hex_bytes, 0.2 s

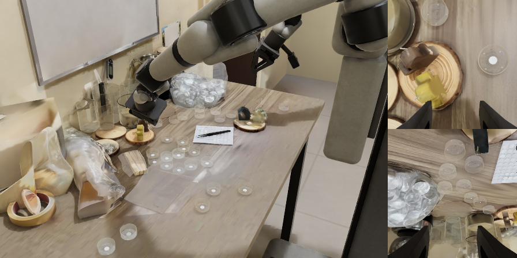R 200 427 1165, -50 86 9, -17 0 -98, 38. L -130 520 976, 2 84 54, 88 24 -41, 38. Camera 611, 0 49 87, 100 0 0

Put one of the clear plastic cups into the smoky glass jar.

8008008008008008008FD88A80980B7A36F995D925
